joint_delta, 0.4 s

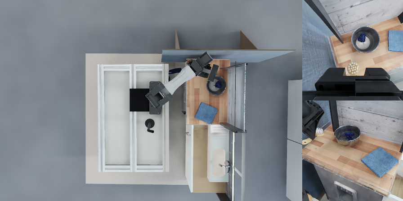R joints 39 88 60 -47 19 56, 241 169 79, 39 -9 -91, -32 -95 -4, 13. Camera 14 52 1983, -2 -3 -100, 100 1 -2

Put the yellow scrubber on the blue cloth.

R498494512479503499487
